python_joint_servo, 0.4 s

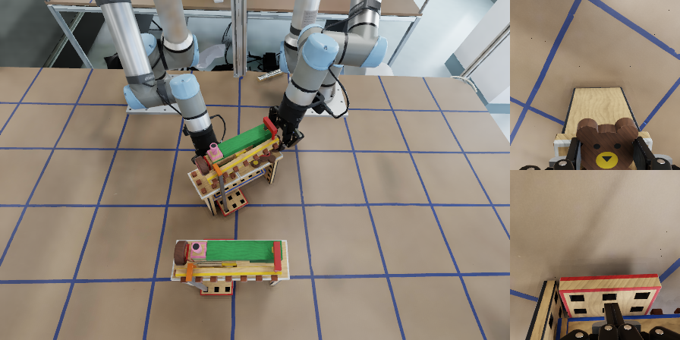R joints 106 -76 135 -177 -83 167, 452 -74 72, 40 23 -88, -52 86 -1, 0. L joints -98 -82 -124 -54 79 -130, 411 129 192, 13 -21 -97, 85 52 0, 50. Camera 869 24 809, -50 5 -87, 2 100 4
right.servo_j([1.848, -1.334, 2.361, -3.083, -1.456, 2.909])
right.gripper.move(0.000)
left.servo_j([-1.715, -1.434, -2.165, -0.934, 1.384, -2.270])
left.gripper.move(0.050)

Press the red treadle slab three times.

left.servo_j([-1.701, -1.447, -2.152, -0.934, 1.382, -2.258])
left.gripper.move(0.009)
